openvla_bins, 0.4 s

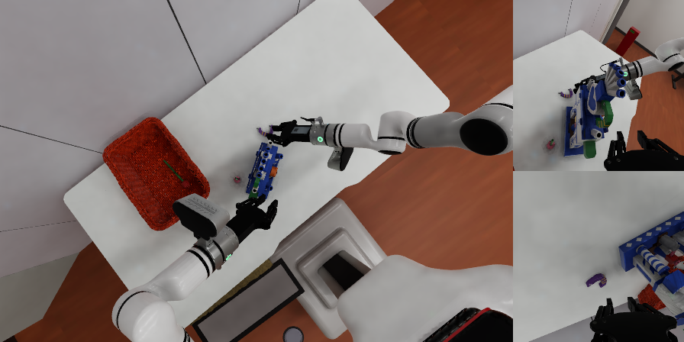R 52 -116 764, -75 -12 65, -50 75 -44, 29. L 25 73 588, 58 -41 70, 81 33 -48, 27. Camera 825, 0 -9 -100

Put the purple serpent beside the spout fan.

127 127 140 157 145 108 120 128 128 128 128 128 128 116
